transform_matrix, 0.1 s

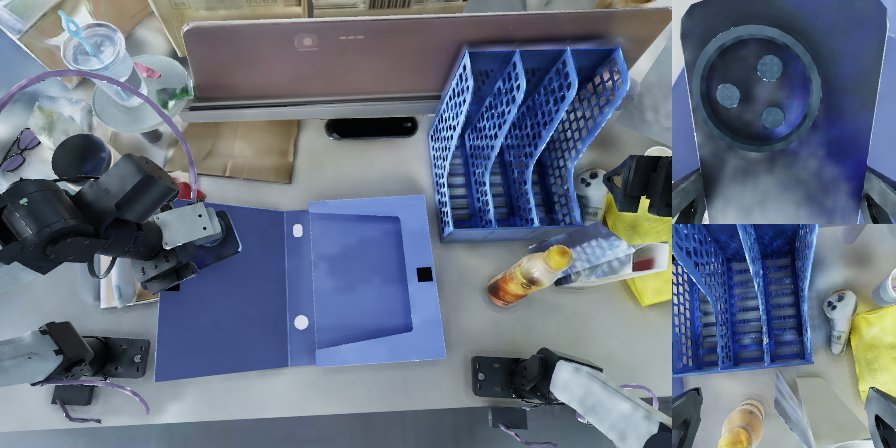R 277 -448 311, 48 -1 -88, -1 -100 1, 90. L 181 208 173, 8 -20 -98, -89 -45 2, 81. Camera 65 -41 778, 27 1 -96, 5 -100 1
right matrix: 0.877 -0.011 0.481 0.277 -0.005 -1.000 -0.013 -0.448 0.481 0.009 -0.877 0.311; gripper: 0.090
left matrix: 0.447 -0.890 0.083 0.181 -0.868 -0.455 -0.199 0.208 0.215 0.017 -0.976 0.173; gripper: 0.081

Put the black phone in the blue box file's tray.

left matrix: 0.366 -0.924 0.115 0.189 -0.895 -0.383 -0.230 0.127 0.257 -0.019 -0.966 0.165; gripper: 0.040
